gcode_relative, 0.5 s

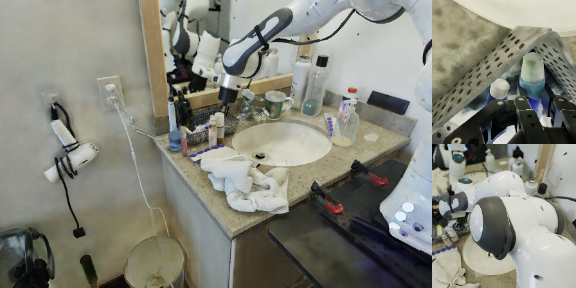R 657 123 22, -7 31 -95, -74 62 26, 22. Camera -100 629 505, 72 -46 -52, -54 -84 1

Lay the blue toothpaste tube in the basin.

G91 G1 X-0.2 Y0.5 Z0.4 A0.0 B0.1 C0.1 S0.3
